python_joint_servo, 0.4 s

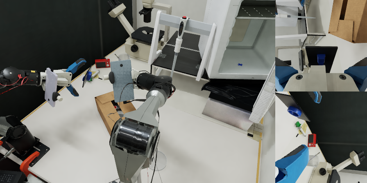R joints 7 84 -61 80 59 -37, 352 -2 267, 29 88 -38, 38 26 89, 67. L joints -13 48 -30 -48 23 -81, 309 150 209, 74 -53 -41, -40 13 -91, 54. Camera -208 -416 820, 63 35 -69, 48 -88 -1
right.servo_j([0.115, 1.458, -1.065, 1.393, 1.036, -0.652])
right.gripper.move(0.067)
left.servo_j([-0.233, 0.832, -0.526, -0.835, 0.406, -1.421])
left.gripper.move(0.054)

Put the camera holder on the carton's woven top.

right.servo_j([0.165, 1.534, -1.153, 1.424, 1.049, -0.564])
right.gripper.move(0.068)
left.servo_j([-0.311, 0.897, -0.597, -1.165, 0.368, -1.313])
left.gripper.move(0.042)
